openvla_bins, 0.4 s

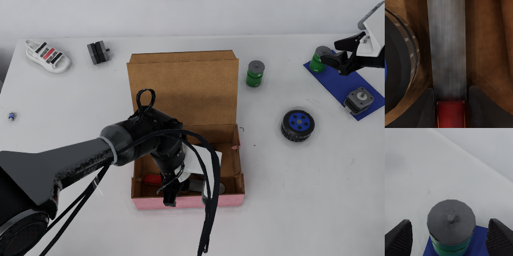R 335 -179 819, -57 -22 79, 71 -62 34, 53. L -23 113 722, 16 51 85, -15 86 -49, 25. Camera 706, -2 -49 -87

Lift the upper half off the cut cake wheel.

128 128 128 128 128 128 153 127 126 127 128 128 127 100
